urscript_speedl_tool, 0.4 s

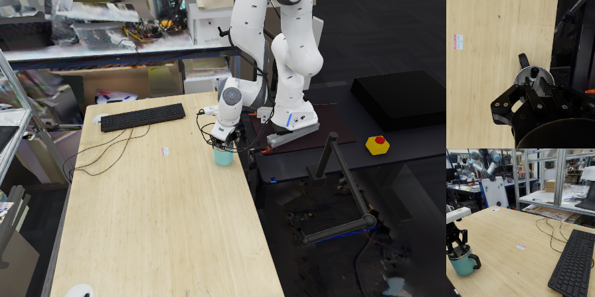R 7 949 965, -8 96 27, 96 0 28, 31. Camera 1050, 0 71 70, 100 0 0

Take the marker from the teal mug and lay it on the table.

speedl(in_tool([-0.002, 0.001, 0.005, 0.00, 0.00, 0.00]), a=5)
rq_move(164)
